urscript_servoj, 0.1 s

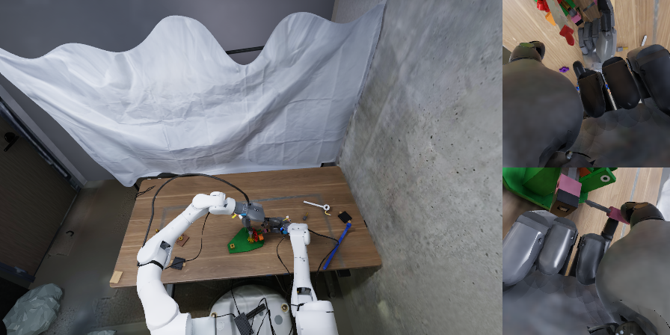R joints -46 -1 5 -107 -15 -73 39, 573 -103 109, 10 98 -17, -33 19 93, 8, tips -63 -156 216, -64 -172 217, -31 -144 124, -10 -148 121, 4 -150 111. L joints -11 33 62 -91 25 -45 -41, 466 -65 241, 7 1 -100, 36 -93 2, 44, tips -55 135 228, -53 189 229, -23 143 133, -4 147 129, 11 154 118. Camera -90 -40 1311, 67 -1 -75, -6 -100 -3
servoj([-0.7988, -0.0172, 0.0950, -1.8610, -0.2579, -1.2687, 0.6855]) # right
rq_move(233) # right
set_thumb([-0.063, -0.156, 0.216]) # right
set_index([-0.064, -0.172, 0.217]) # right
set_middle([-0.031, -0.144, 0.124]) # right
set_ring([-0.010, -0.148, 0.121]) # right
set_little([0.004, -0.150, 0.111]) # right
servoj([-0.1869, 0.5675, 1.0882, -1.5931, 0.4299, -0.7906, -0.7113]) # left
rq_move(137) # left
set_thumb([-0.055, 0.135, 0.228]) # left
set_index([-0.053, 0.189, 0.229]) # left
set_middle([-0.023, 0.143, 0.133]) # left
set_ring([-0.004, 0.147, 0.129]) # left
set_little([0.011, 0.154, 0.118]) # left

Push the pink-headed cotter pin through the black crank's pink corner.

servoj([-0.8018, -0.0272, 0.0875, -1.8755, -0.2585, -1.2858, 0.6928]) # right
rq_move(255) # right
set_ring([-0.010, -0.148, 0.122]) # right
rq_move(132) # left
set_thumb([-0.055, 0.135, 0.227]) # left
set_index([-0.053, 0.188, 0.228]) # left
set_little([0.011, 0.155, 0.117]) # left
